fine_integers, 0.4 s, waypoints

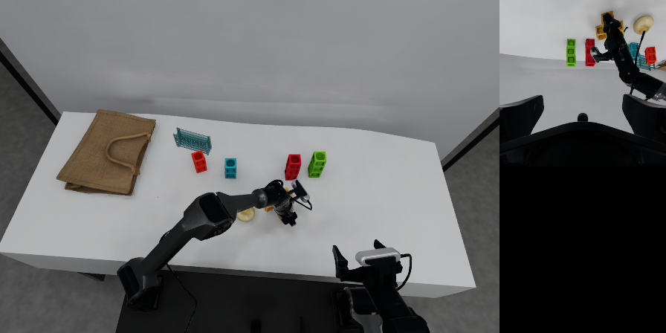R 105 -263 342, 85 19 -49, -21 98 1, 100. L 314 -119 32, 15 -23 -96, 84 54 0, 52. Camera -121 2 1101, 50 2 -86, 7 -100 2
10494,-26350,34241,-2128,20805,1390,9980,31392,-11911,3189,13936,25364,-1867,5244

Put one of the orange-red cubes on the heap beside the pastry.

10501,-26358,34238,-2128,20811,1384,9980,32884,-8849,11369,14166,25333,-1687,6910
